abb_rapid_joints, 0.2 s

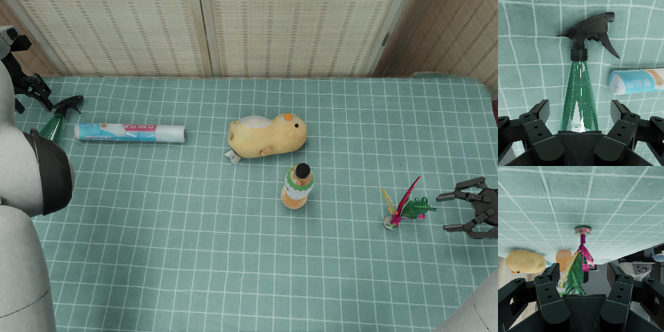R joints -31 41 -27 -109 43 79 -36, 329 -495 93, 1 91 -42, -100 2 0, 58. L joints 0 59 36 -61 -30 94 -6, 647 492 111, -28 -12 -95, -8 -99 14, 74. Camera 140 -45 880, 38 -1 -92, -4 -100 -1
T_ROB_R: MoveAbsJ [-30.5,40.9,-27.4,-109.0,43.2,78.6,-36.3], vmax, fine, tool0;
T_ROB_R: g_MoveTo 57.7;
T_ROB_L: MoveAbsJ [0.5,59.5,36.0,-61.0,-29.5,94.0,-6.4], vmax, fine, tool0;
T_ROB_L: g_MoveTo 73.9;

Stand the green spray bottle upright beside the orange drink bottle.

T_ROB_R: g_MoveTo 58.1;
T_ROB_L: MoveAbsJ [-1.1,59.3,35.4,-66.9,-29.8,99.5,-5.3], vmax, fine, tool0;
T_ROB_L: g_MoveTo 74.0;
